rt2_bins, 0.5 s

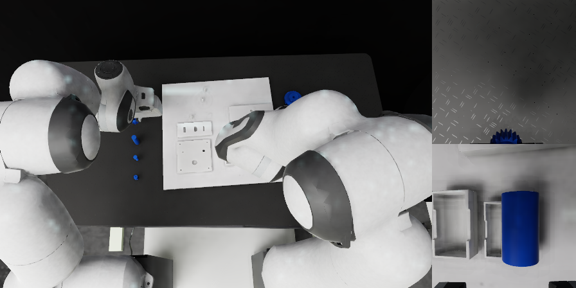R 330 -155 77, -2 22 -98, 2 -98 -22, 48. L 495 225 52, -2 2 -100, 3 -100 -2, 14. Camera 15 -39 1057, 35 0 -94, -4 -100 -1

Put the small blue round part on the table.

0 129 128 128 128 128 128 95 129 128 129 128 128 128 255
